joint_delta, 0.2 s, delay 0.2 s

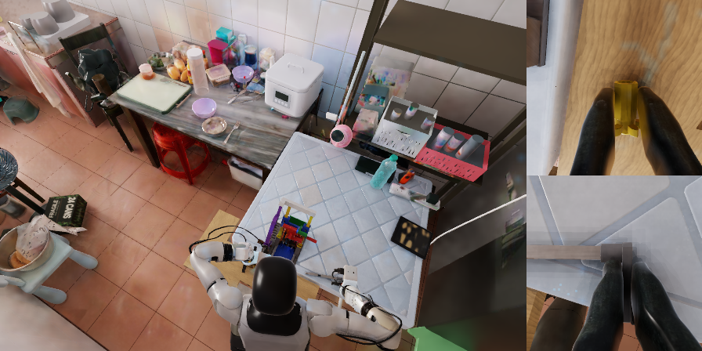R joints 30 -86 8 -26 92 10 -18, 167 -281 29, 50 -2 -87, -9 -100 -2, 7. L joints -85 60 -94 -25 -40 54 -31, 218 88 23, -1 -16 -99, -99 11 -1, 17. Camera -139 36 1199, 57 3 -82, 8 -100 2

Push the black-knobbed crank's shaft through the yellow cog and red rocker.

R561463446482526486502493 L488512506482491510494483
